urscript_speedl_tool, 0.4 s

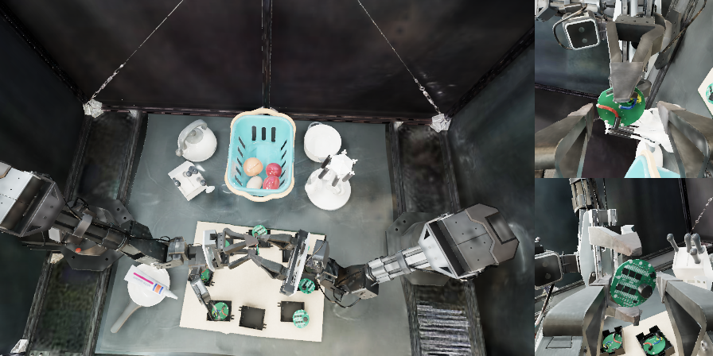R -15 747 105, -92 -20 34, 29 25 92, 40. L -24 751 106, 100 0 6, 2 96 -27, 57. Camera 959, 1 94 34, 100 -1 0

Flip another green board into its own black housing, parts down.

speedl(in_tool([0.000, 0.000, 0.000, 0.00, 0.00, 0.00]), a=5) # right
rq_move(138) # right
speedl(in_tool([0.002, 0.000, -0.001, 0.01, 0.00, 0.00]), a=5) # left
rq_move(33) # left
